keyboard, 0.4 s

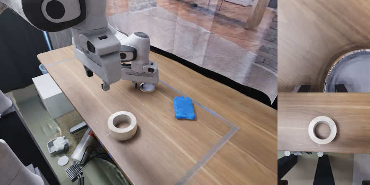R -122 295 431, -3 100 -3, 65 -1 -76, 78. L 4 571 774, -3 100 0, 99 3 -16, 26. Camera 586, 0 62 78, 100 0 0

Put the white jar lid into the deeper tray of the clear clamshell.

L> z2
